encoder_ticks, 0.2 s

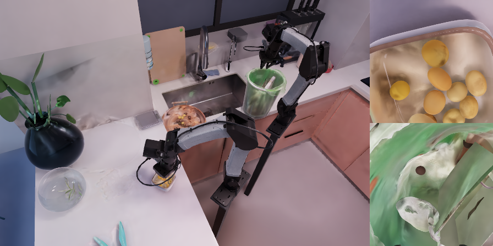R joints -30 81 78 -76 0 18, 236 -387 196, 17 -10 -98, -74 -67 -6, 29. L joints 36 88 56 -47 0 36, 240 427 75, 15 12 -98, 2 -99 -12, 15. Camera -139 727 969, 43 -49 -76, -75 -66 0
1704,2967,2932,1187,2049,2252,29,2460,3050,2690,1512,2044,2456,15

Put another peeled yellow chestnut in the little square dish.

1704,2967,2932,1187,2049,2252,29,2462,3109,2698,1563,2043,2458,11
